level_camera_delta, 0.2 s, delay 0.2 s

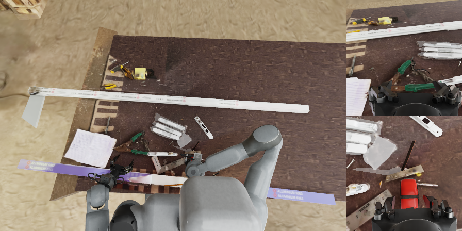R 143 1220 236, 7 94 33, 98 -1 -20, 63. L -259 1135 241, 25 59 77, 95 -1 -30, 89. Camera 1277, 1 91 41, 100 -1 0

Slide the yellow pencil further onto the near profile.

R500474500500500500501
